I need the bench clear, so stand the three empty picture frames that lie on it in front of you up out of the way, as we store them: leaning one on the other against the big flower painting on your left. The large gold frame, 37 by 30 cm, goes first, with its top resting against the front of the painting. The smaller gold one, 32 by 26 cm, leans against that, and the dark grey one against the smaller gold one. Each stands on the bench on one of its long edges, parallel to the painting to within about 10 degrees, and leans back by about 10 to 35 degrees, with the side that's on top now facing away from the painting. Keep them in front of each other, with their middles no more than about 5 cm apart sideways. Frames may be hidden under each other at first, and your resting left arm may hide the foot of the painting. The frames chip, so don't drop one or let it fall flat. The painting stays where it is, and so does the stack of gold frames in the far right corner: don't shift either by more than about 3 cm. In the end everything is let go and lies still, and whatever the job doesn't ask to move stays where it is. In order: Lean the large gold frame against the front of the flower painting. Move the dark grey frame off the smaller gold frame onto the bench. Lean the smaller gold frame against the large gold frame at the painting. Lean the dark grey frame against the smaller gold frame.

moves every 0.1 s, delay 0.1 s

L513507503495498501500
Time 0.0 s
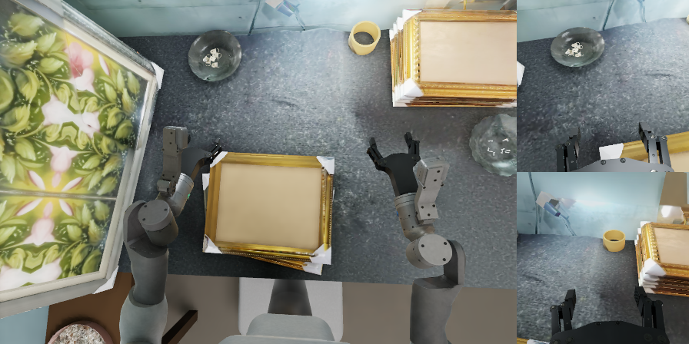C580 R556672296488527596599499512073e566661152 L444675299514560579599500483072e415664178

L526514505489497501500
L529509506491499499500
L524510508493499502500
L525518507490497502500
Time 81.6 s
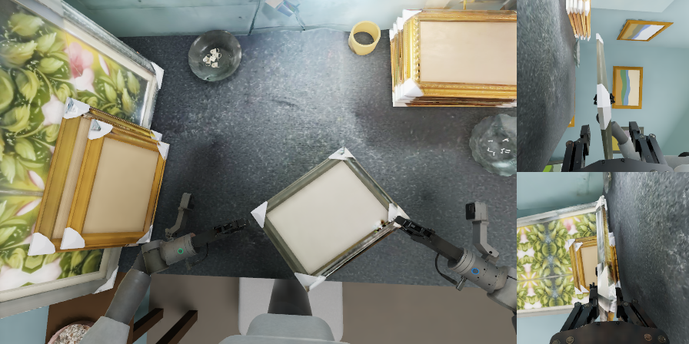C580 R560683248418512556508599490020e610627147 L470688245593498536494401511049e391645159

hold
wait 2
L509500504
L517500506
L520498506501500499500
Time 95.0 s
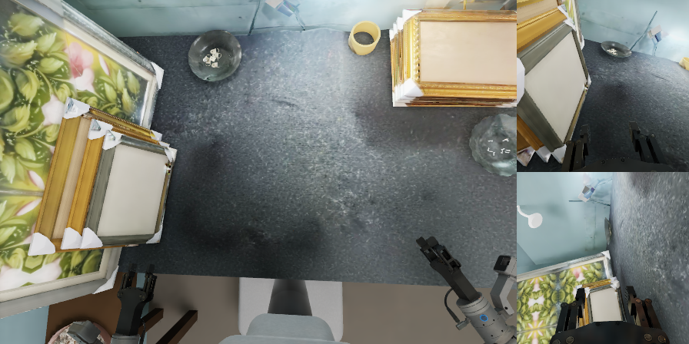C580 R576683236447512584503599488050e596620125 L408672220505528596596471504049e444603107

hold
hold
hold
hold
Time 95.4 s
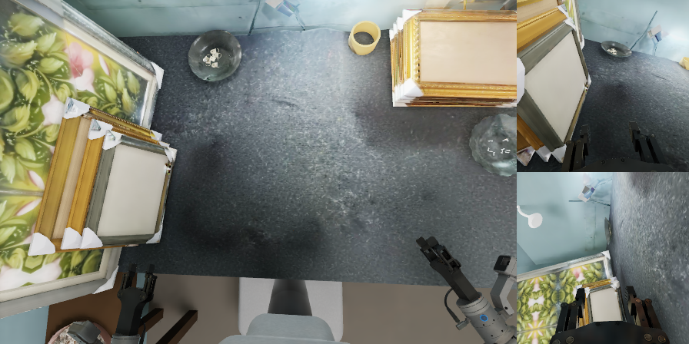C580 R576683236447512584503599488050e596620125 L408672220505528596596471504049e444603107

done
